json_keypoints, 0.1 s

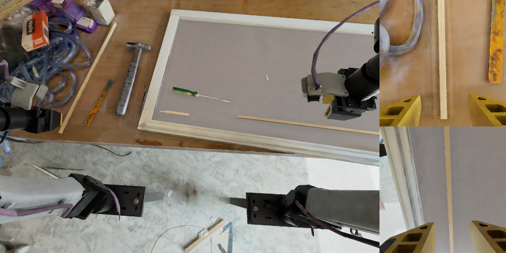R 251 -330 127, -1 1 -100, 100 -10 -1, 32. L 225 446 65, 46 -8 -89, -16 -99 1, 43. Camera 27 -8 545, 35 6 -93, 5 -100 -4
{"right": {"points": [251.9, -330.9, 246.9, 225.1, -327.6, 127.1, 276.4, -332.7, 126.6]}, "left": {"points": [170.0, 455.9, 171.8, 219.7, 415.1, 65.7, 229.9, 477.0, 65.2]}}

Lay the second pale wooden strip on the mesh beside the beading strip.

{"right": {"points": [252.1, -331.0, 247.1, 225.2, -327.7, 127.4, 276.7, -332.8, 126.9]}, "left": {"points": [170.1, 455.8, 166.0, 220.5, 419.8, 59.7, 229.2, 472.9, 59.5]}}
